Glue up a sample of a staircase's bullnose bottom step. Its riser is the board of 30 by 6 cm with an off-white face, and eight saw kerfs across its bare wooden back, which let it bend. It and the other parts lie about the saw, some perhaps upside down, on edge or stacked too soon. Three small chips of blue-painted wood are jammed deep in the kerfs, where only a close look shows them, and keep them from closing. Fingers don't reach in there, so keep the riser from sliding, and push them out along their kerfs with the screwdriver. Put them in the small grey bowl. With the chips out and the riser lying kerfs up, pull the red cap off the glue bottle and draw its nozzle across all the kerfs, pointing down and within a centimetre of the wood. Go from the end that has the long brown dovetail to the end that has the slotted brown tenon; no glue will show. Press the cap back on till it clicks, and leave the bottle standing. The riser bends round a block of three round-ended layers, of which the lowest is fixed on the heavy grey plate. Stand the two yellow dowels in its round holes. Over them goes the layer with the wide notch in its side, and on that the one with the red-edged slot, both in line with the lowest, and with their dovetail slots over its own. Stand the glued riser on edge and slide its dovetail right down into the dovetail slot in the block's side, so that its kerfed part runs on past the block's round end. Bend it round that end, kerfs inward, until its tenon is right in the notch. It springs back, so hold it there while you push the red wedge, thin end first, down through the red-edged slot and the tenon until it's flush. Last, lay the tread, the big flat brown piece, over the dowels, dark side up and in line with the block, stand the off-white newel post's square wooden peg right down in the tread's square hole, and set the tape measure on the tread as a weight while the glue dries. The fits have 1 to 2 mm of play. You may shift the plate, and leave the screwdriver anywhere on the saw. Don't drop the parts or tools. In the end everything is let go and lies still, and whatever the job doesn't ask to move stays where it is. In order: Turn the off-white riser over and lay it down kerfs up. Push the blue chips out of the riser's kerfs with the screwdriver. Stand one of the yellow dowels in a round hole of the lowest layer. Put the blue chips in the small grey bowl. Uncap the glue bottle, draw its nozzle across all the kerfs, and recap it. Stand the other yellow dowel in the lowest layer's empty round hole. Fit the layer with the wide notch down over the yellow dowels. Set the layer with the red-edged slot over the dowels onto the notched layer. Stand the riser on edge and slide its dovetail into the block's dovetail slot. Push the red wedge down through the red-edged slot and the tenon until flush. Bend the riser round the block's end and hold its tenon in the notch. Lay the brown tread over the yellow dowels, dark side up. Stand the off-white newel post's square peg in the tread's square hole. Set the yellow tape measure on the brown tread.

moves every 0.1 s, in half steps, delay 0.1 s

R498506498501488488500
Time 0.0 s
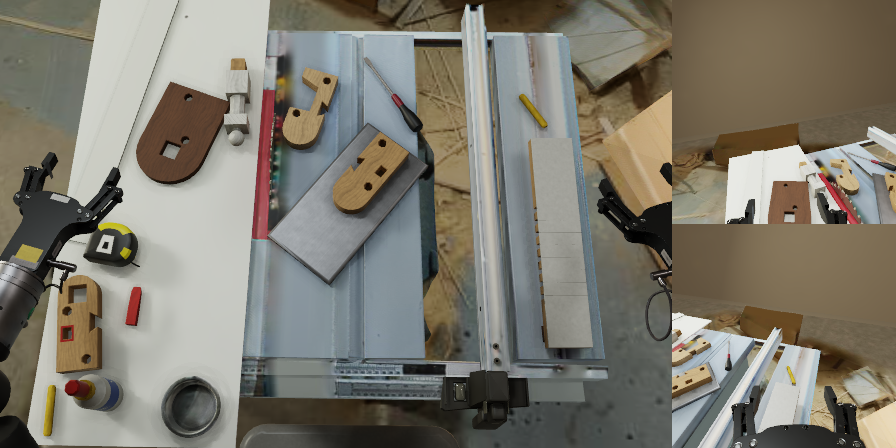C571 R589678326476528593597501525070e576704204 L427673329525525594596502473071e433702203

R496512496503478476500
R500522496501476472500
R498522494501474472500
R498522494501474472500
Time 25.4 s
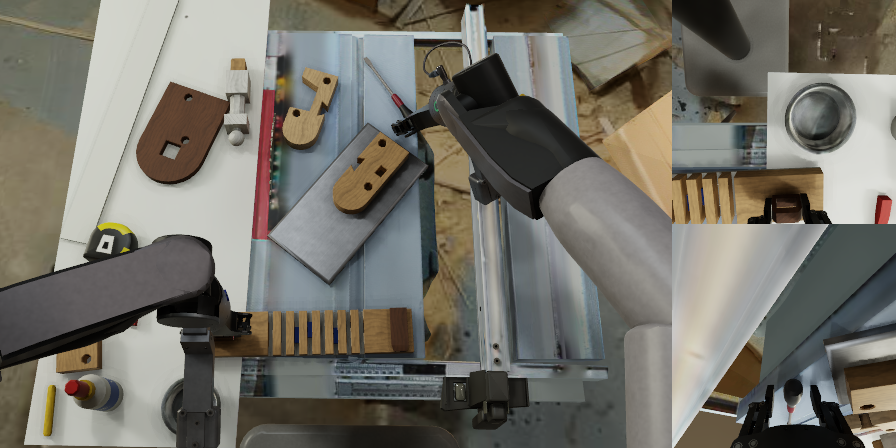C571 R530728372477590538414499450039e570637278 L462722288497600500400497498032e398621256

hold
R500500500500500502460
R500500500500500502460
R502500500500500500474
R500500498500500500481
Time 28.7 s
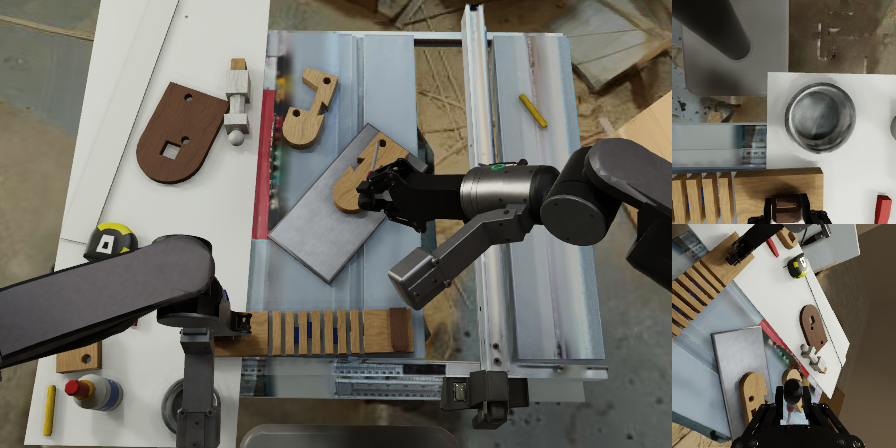C571 R509681320429565527459431560019e618630252 L462722288497600500400497498032e398621256

R487504439469510513490
R485510437467510514490e513528481
R485518433465508514490e513534481
R485526431465506516490
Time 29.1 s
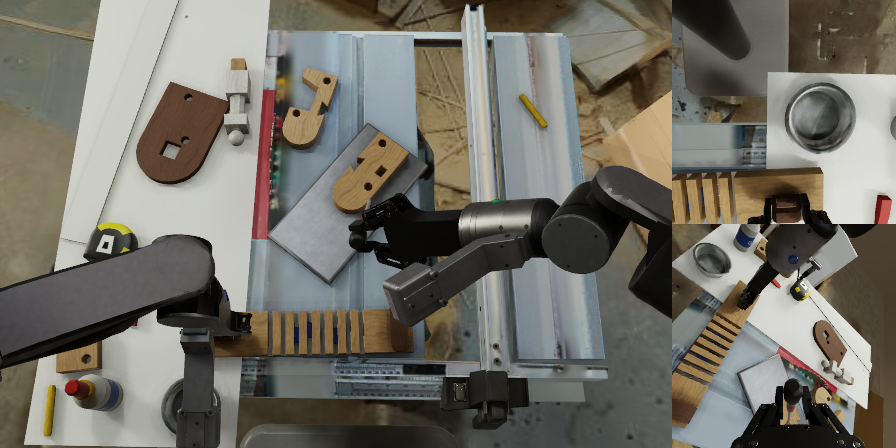C571 R506683307424563517471445578019e620633249 L462722288497600500400497498032e398621256

R492518458480504509490
R492514458478502507490
R487514441468502511490
R492512456478500507490
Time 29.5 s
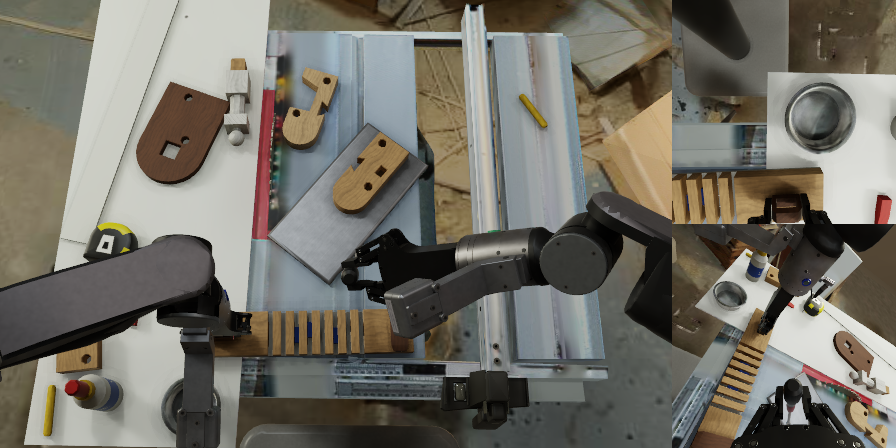C571 R503686297420559507478459589019e622637246 L462722288497600500400497498032e398621256

R494508460482500505490
R492502454478500507490
R492504452476500507490
R497504474486500505490
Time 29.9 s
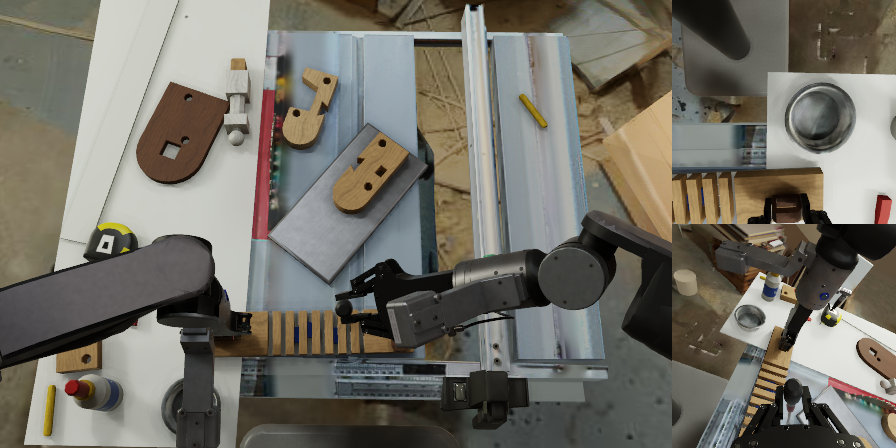C571 R502688288417556498480472594019e623639245 L462722288497600500400497498032e398621256

R497502478490498504490e502514494
R497498476488498505490
R495498476488500505490
R495498480492500502490
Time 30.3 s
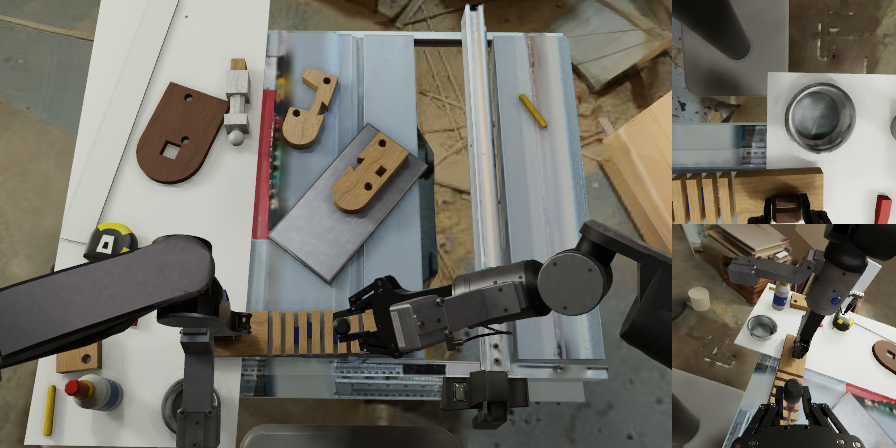C571 R501689283415553493480480596019e623641244 L462722288497600500400497498032e398621256

R497498484492500502490
R497496484492500502490
R497498484494500502490
R497498484494498502490
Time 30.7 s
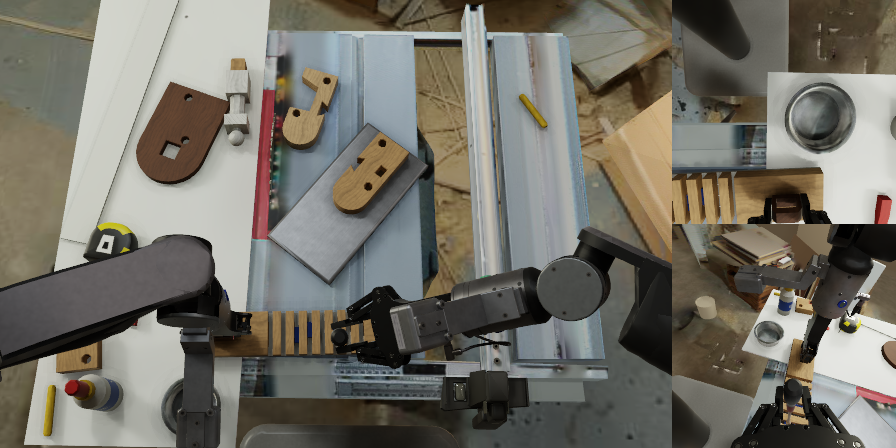C571 R500688280415551490480485597019e623641243 L462722288497600500400497498032e398621256

R497498488494498502490
R500498494
hold
hold
